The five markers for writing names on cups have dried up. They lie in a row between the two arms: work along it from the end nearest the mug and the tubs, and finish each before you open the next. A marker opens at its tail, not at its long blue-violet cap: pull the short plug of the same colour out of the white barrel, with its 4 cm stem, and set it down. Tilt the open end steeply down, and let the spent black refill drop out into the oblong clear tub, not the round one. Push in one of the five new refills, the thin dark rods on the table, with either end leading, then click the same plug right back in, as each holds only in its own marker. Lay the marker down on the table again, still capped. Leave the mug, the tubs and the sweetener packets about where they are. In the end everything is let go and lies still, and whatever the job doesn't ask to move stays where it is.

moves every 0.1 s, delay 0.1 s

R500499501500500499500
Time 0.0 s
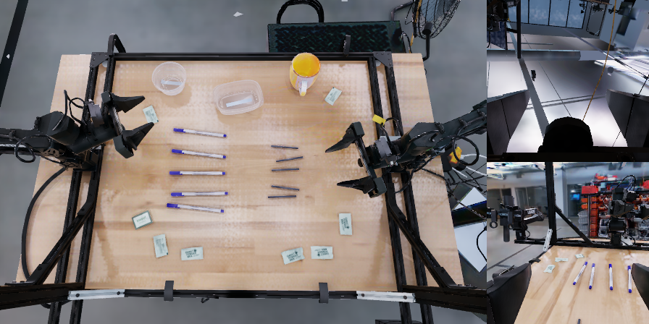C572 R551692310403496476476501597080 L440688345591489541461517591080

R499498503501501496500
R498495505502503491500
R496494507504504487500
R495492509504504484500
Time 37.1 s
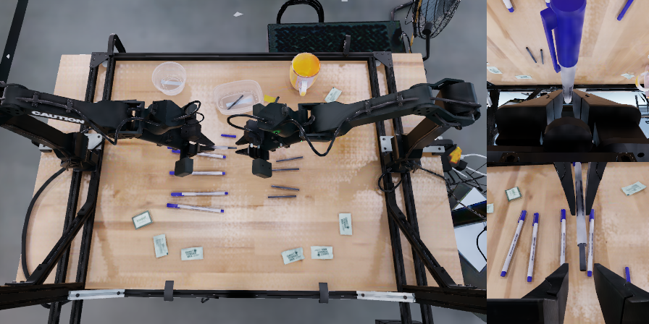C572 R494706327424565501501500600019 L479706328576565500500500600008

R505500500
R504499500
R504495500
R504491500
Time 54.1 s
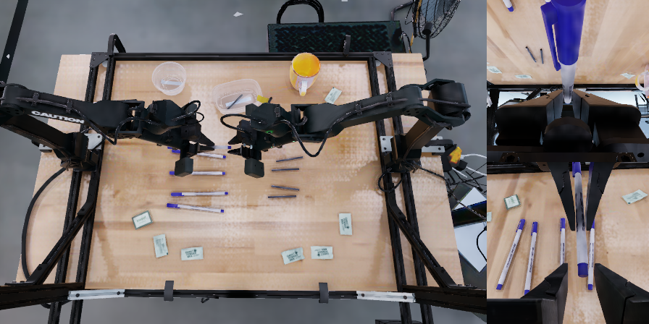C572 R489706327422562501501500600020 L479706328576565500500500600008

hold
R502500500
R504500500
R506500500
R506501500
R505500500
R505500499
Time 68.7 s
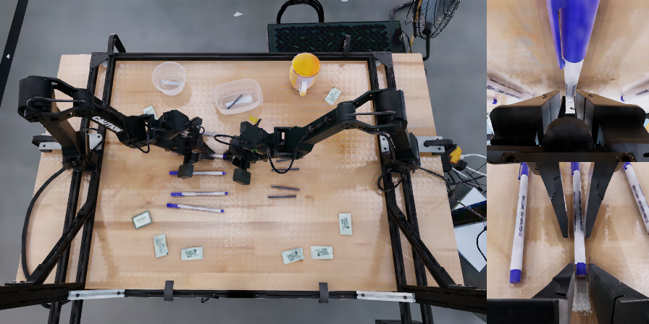C572 R483742333423563509512500599009 L476742334576564491511501599011

R501502500500500500494 L500500500500500500493
R501500501500500500494 L499501500500500500493
R501501500500500500494 L499501500500500500493
hold
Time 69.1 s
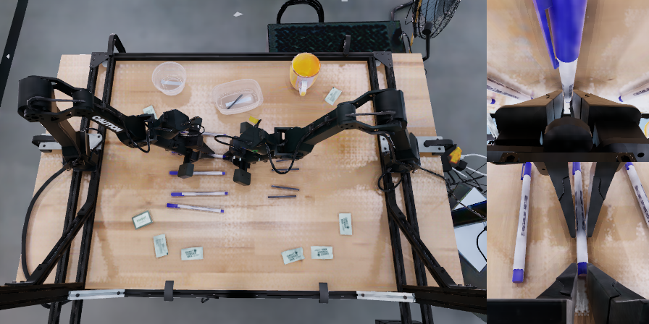C572 R483742333423563509511500599007 L476742334576564492510501599008

hold
R507501500 L495500501
R512500499 L491500500
R514500498 L489500501
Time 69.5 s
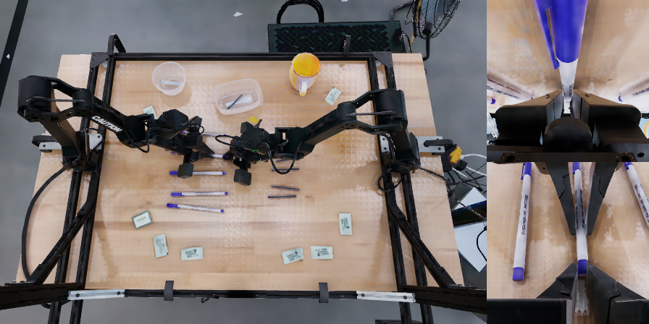C572 R486742333423563509511500599007 L474742335576564492510501600008

R513500498 L490499501
R511499499 L491499501
R509499500 L493499501
R505499499 L496499500
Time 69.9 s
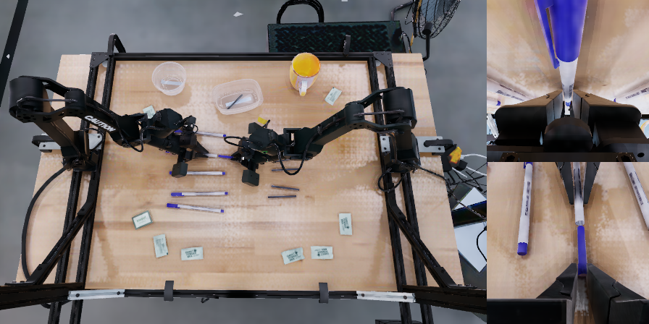C572 R490742333423563509511500599007 L471742335576565492510501600008

hold
R500499500500500500515
R500499500500500500515
R500499500500500500512
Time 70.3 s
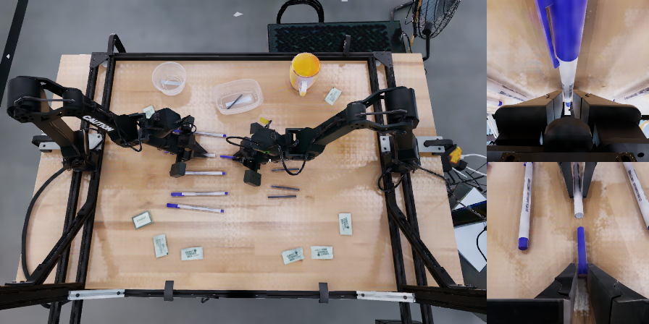C572 R491742333423564509512500599013 L470742335576565492510501600008

hold
hold
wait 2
R499496500 L501494500
R500491500 L501488500
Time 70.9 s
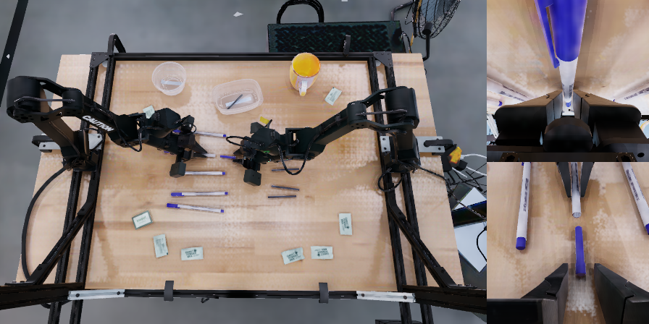C572 R491742333424564510512499599020 L470742335575565492510501600008

R500488500 L501484500
R499486500 L501483501
R497485500 L501484501
R498488500 L501486500
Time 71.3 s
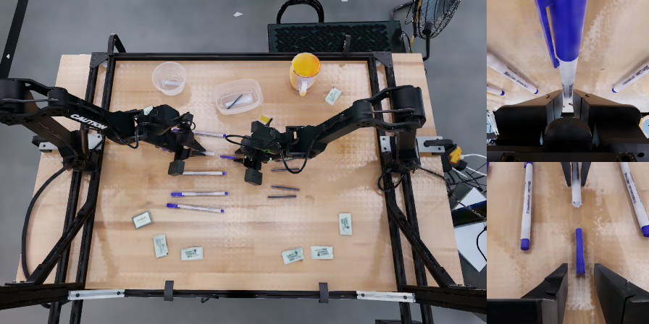C572 R492739333425565509512499599020 L470736335575566492510501600008

R498491501 L501491500
R498495501 L501496500
R498496501 L502497500
R498497500 L501498499
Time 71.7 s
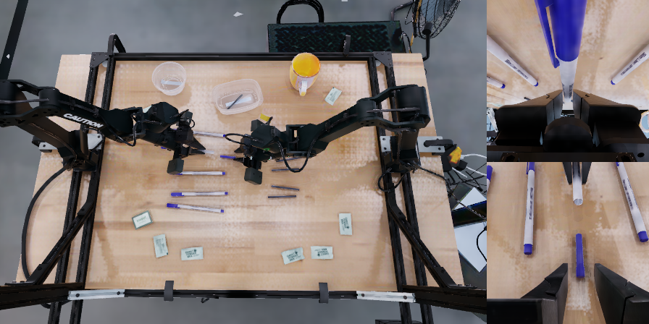C572 R492737333425565509512499599020 L470734335575566492510501600008

R498496500 L501498500
R498497501
R499498500
R499498501
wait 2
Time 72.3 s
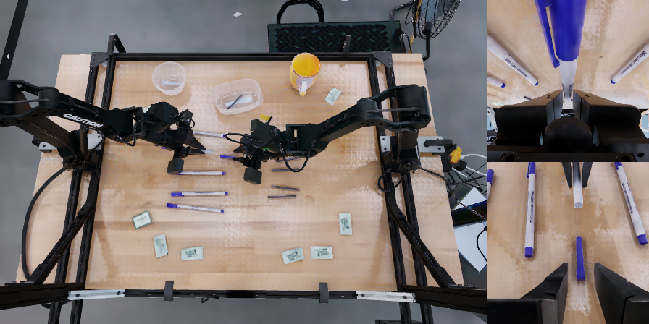C572 R491737333424564509512499599020 L470734335575565492510501600008

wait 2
L505497509500497501493
L515492529499488503493
L523485555499477504493
L523480574499469506493
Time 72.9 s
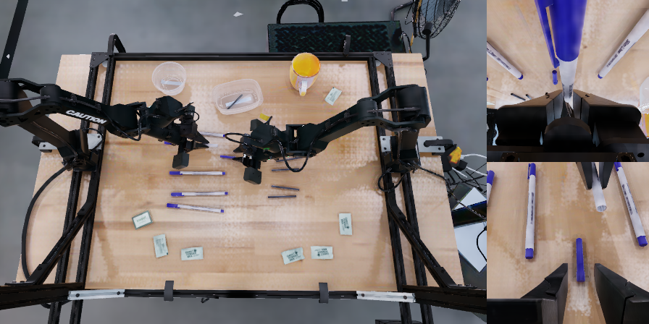C572 R491737333424564509512499599020 L474732342574567499500501600008

L517478579499468506493
L508479570499472505493
L502486546499481503493
L500494519500492501493
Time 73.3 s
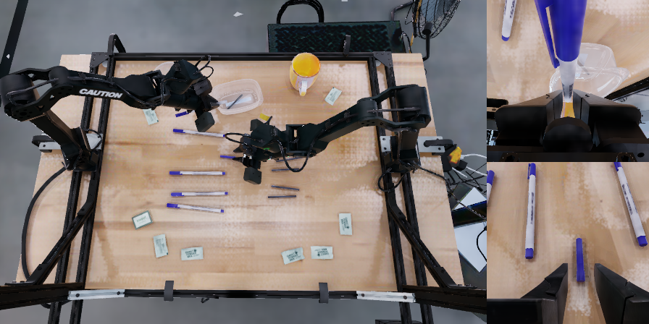C572 R491737333424564509512499599020 L479724371564572527460500592008

L500500503
hold
hold
hold
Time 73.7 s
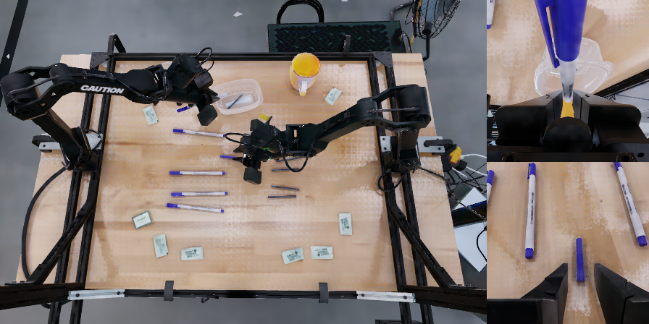C572 R491737333424564509512499599020 L479723374562572530456500590008

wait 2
L501501500501500502493
L502502502505502506493
L504502504510505512493
L504502506515508518493
L504501505518511523493
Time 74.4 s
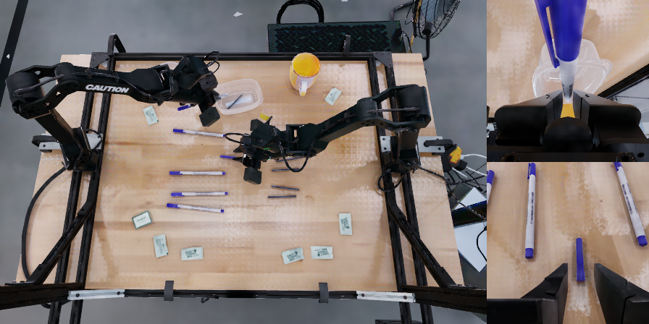C572 R491737333424564509512499599020 L480724375553577534464484592008

L504500505521514528493
L503497504523516531493
L503493503524518533493
L502489502523520535493
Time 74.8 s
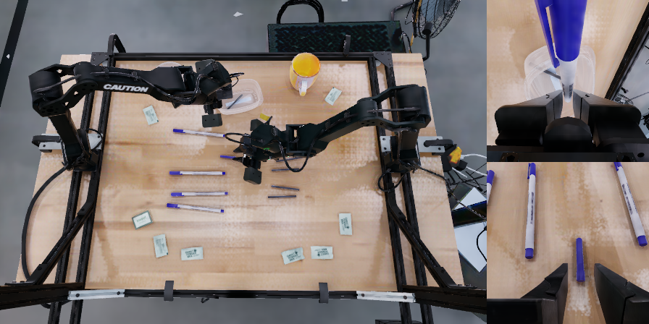C572 R491737333424564509512499599020 L482723376529582549500449586008

L502485501522520535493
L502483499520519533493
L502483498518518530493
L502483498515515526493
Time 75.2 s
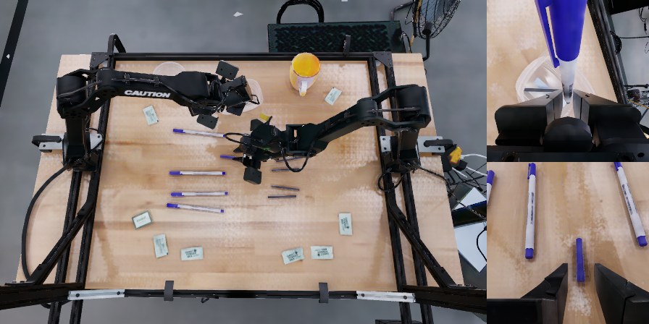C572 R491737333424564509512499599020 L483716376508576565548440564008

L501487499511511520493
L501491499507507512493
L501497500503503505493
hold
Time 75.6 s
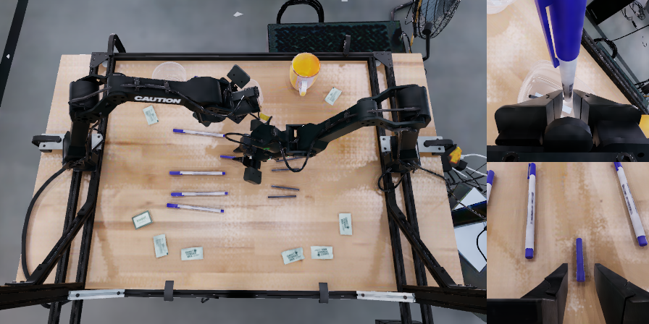C572 R491737333424564509512499599020 L484713376502570572567446551008

hold
hold
hold
hold
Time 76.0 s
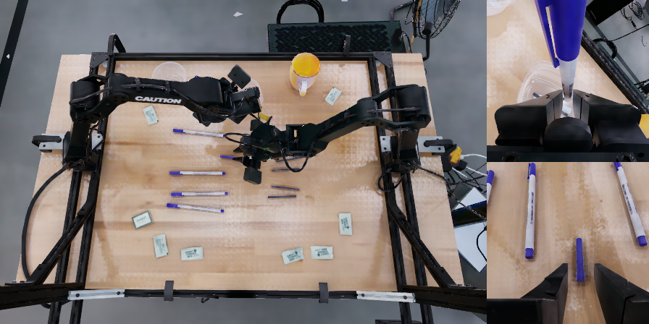C572 R491737333424564509512499599020 L484713376502570572567446551008

L500502498499500498493
L500503493496498493493
L501504486492496486493
L501506478488495479493
L502509472484494474493
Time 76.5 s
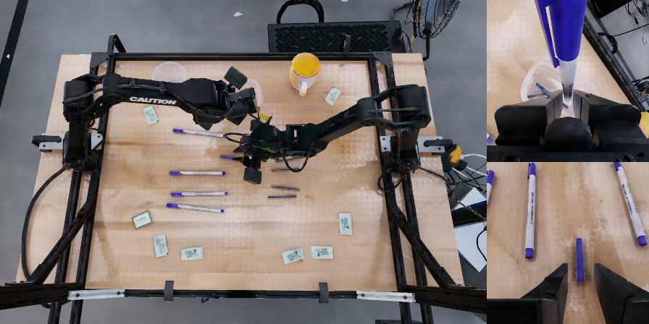C572 R491737333424564509512499599020 L484715371511575566554440559008

L502509467480493471493
L500507462476493470493
L498505459474494469493
L496503456472495470493
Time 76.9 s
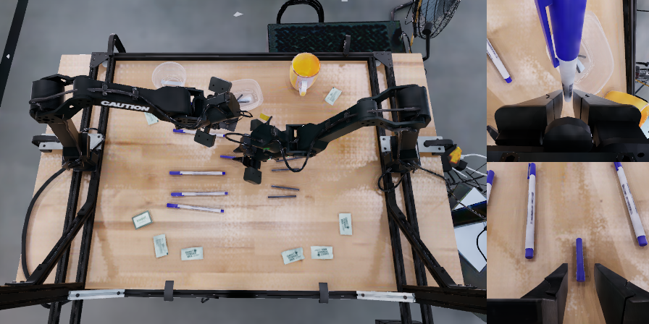C572 R491737333424564509512499599020 L484718357538581544521445581008

L494501455470496472493
L491499457470497475493
L488498459472499479493
L487497464475501483493
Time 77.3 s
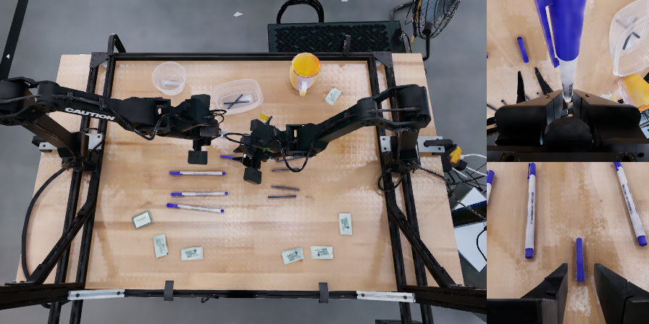C572 R491737333424565509512499599020 L481718341562576520502473596008

L488497469479502487493
L490497478484502491493
L493498487491501495493
L497498495496500497493
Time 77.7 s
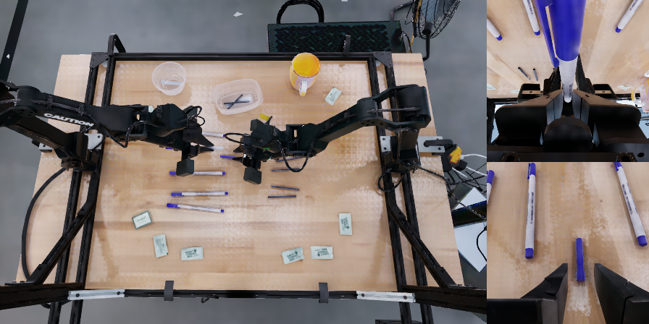C572 R491737333424564509512499599020 L477716330575566500500500600008

hold
hold
hold
hold
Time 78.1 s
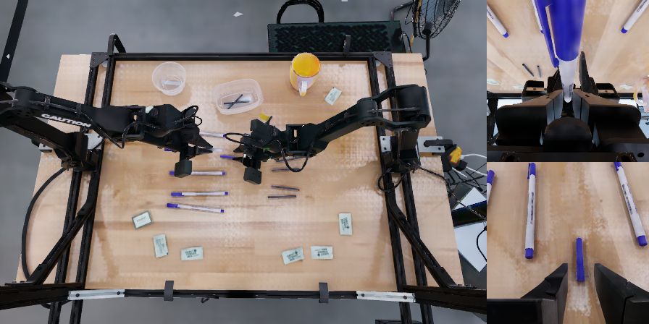C572 R491737333424565509512499599020 L477716330576565499500501600008

hold
R504499501
R514498503500498499500
R528496506500495499500
R541496508500492498500
R550496506500490498500
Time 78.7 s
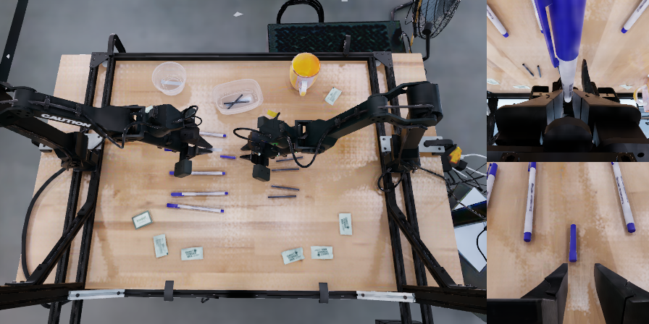C572 R501735335425566505506500600020 L477716330576565499500501600008

R556498503500490499500
R560502499500490500500
R559505497500490501500
R554507493500490501500
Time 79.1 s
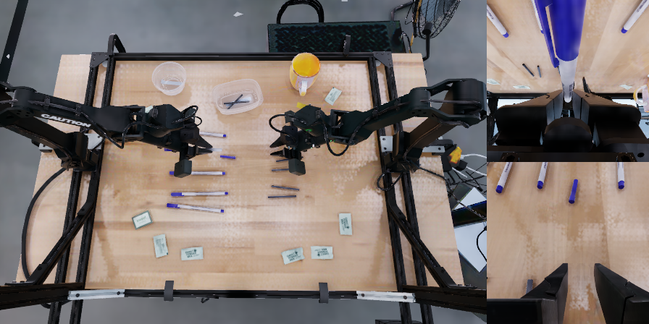C572 R521735336425566495494500600020 L477716330576565499500501600008

R546508492500492501500
R535508492500494501500
R521506495500496501500
R507502498
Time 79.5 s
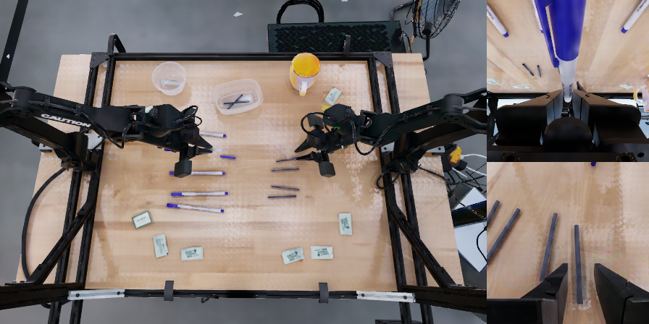C572 R539738333425565487483501599020 L477716330576565499500501600008

hold
hold
hold
hold
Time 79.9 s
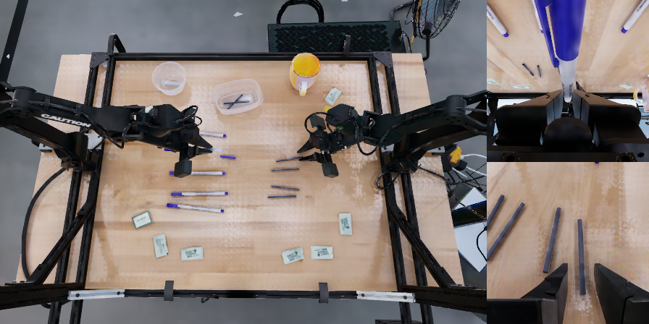C572 R539738333425564487483500598020 L477716330576565499500501600008

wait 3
R500504501
R500509501
R500511501
R500510501
R500507500
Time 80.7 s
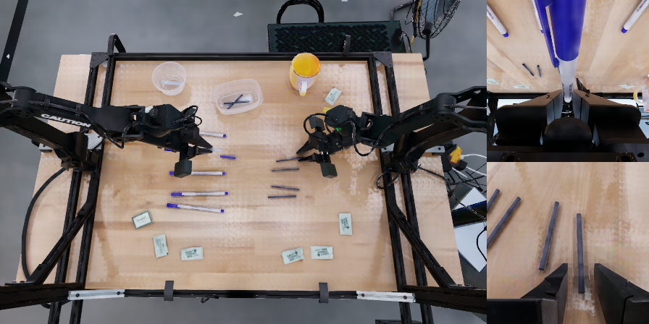C572 R539741333425564486483500598020 L477716330576565499500501600008

R501505499
R500504500
R500504500
R501505500
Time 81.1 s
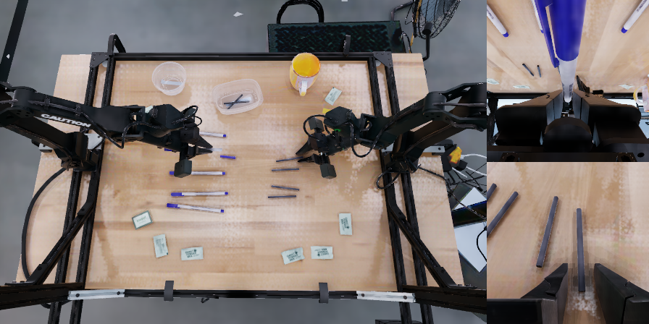C572 R539742333424564486483500598020 L477716330576565499500501600008

R501504500
R502503500
R501502500500500499480
R502503500500500499480
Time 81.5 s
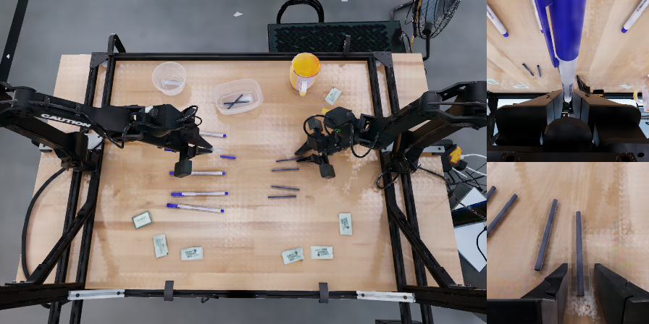C572 R538742333423563486482500598015 L477716330576565499500501600008

R502502499500500499490
R503503499
R503504499
R502501500
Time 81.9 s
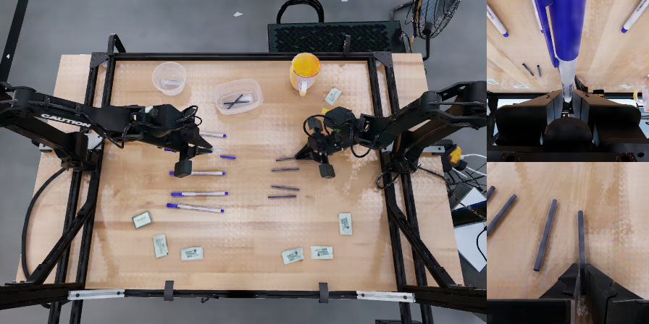C572 R538742333423562487482499598004 L477716330576565499500501600008

R502502499
R502502500
R502496500
R501489500
R500485500
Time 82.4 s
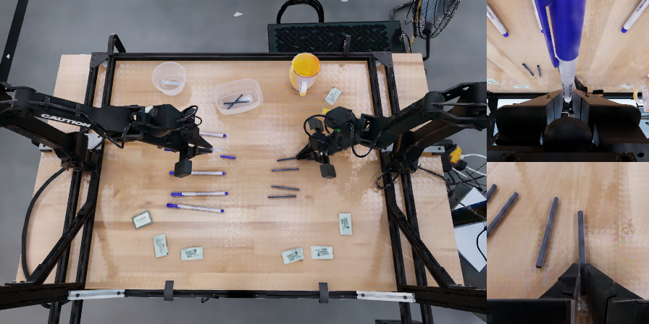C572 R540742333425565486482501598004 L477716330576565499500501600008

R499483500
R498484500
R498491500
R498495500
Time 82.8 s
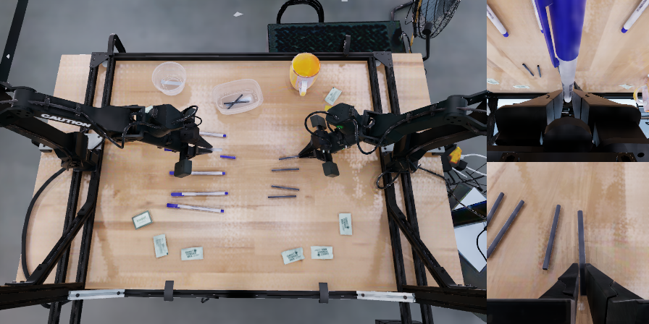C572 R540738333425565486483501598004 L477716330576565499500501600008

R498497501
R498497501
R498498501
R497497501
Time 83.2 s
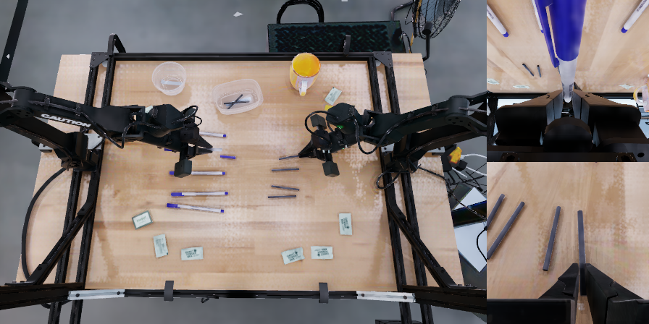C572 R540737333425565486483501598004 L477716330576565499500501600008

R499498500
hold
hold
hold
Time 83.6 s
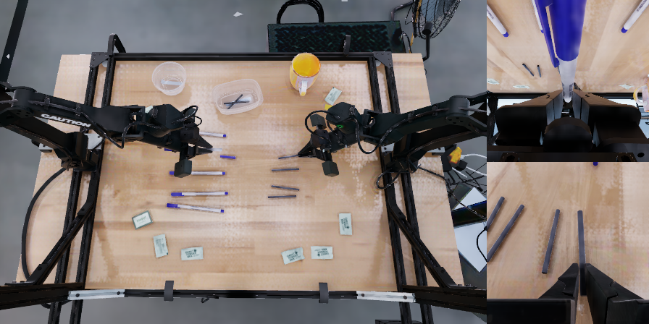C572 R539737333425564487483500598004 L477716330576565499500501600008

hold
R496498501
R485492502500502499496
R470484503500504499496
R458476503500507499496
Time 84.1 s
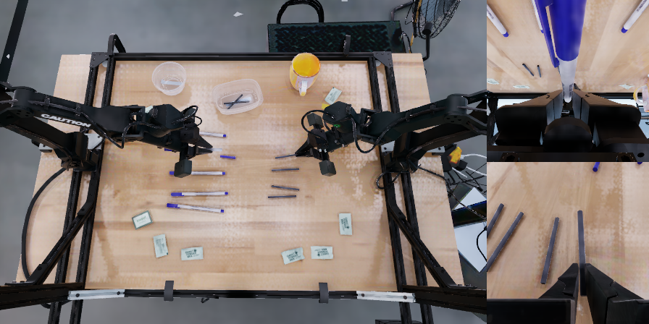C572 R534734334425565488485500599004 L477716330576565499500501600008

R450472500500508500496
R447469496500508500496
R449469492500508501496
R456472489500507501496
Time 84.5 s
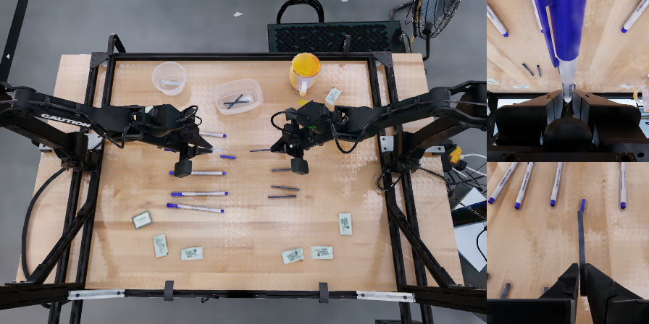C572 R513722332424565496495500600005 L477716330576565499500501600008

R466479490500506501496
R479487494500504501496
R492495498
hold
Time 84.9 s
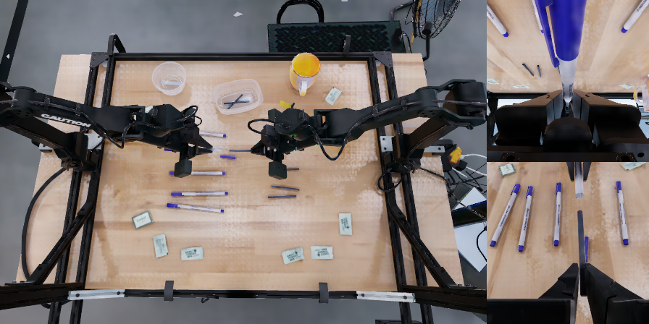C572 R504717329423564501501500600005 L477716330576565499500501600008

hold
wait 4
R497500500
R496499500
R495498500
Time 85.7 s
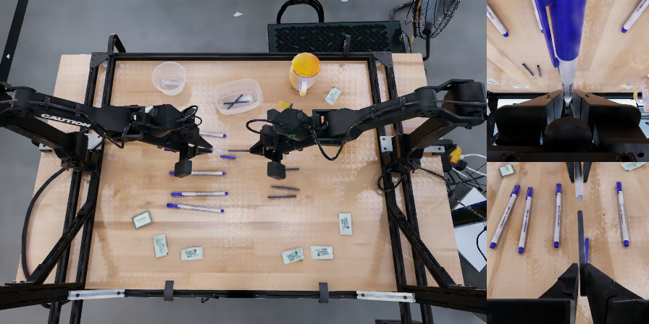C572 R503717329424564501501500600005 L477716330576565499500501600008

R496499500
R495499500
R495499500
R495498500
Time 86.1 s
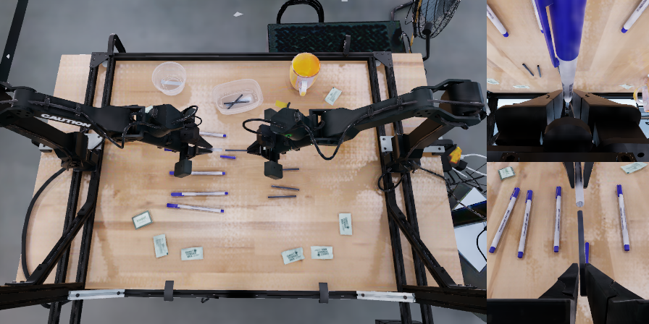C572 R501716329424564501501500600005 L477716330576565499500501600008

R497499500
hold
hold
hold
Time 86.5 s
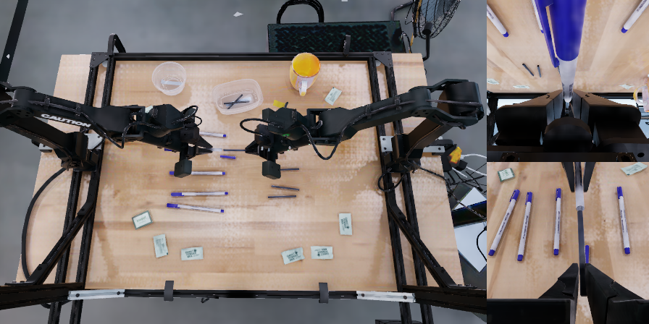C572 R500716329424565501501500600005 L477716330576565499500501600008

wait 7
R498499500
R496499501
R496499500
R496499501
R495498501
R495499500
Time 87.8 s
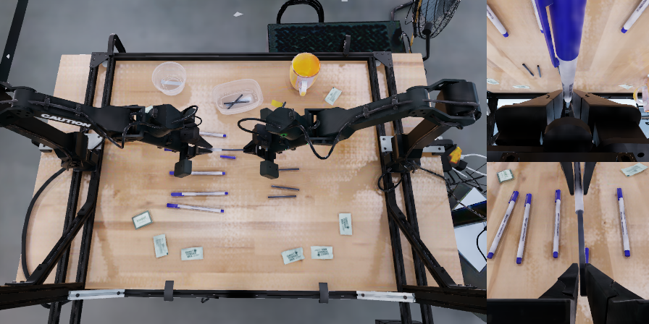C572 R499716329424565501501500600005 L477716330576565499500501600008

R498500500
hold
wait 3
R494499500
R488500501
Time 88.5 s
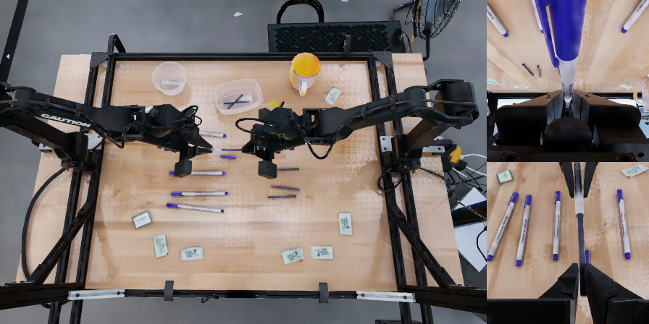C572 R497716329424565501501500600005 L477716330576565499500501600008

R484499500
R484499500
R485498501
R487498501
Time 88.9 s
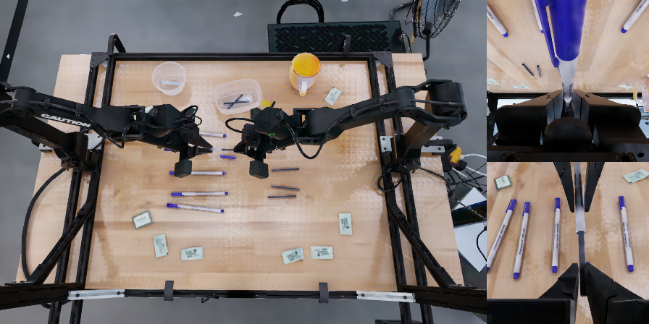C572 R491716329424565501501500600005 L477716330576565499500501600008

R489500500
R488500501
R489500501
R491499500
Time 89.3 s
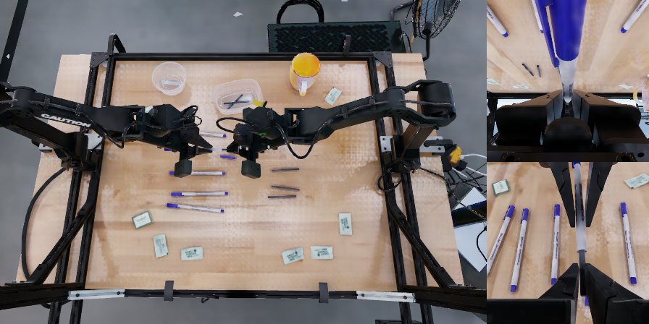C572 R487716329424565501501500600004 L477716330576565500500501600008

R496500500500501500517
R499500500500501500516
R500500499500500501513
hold
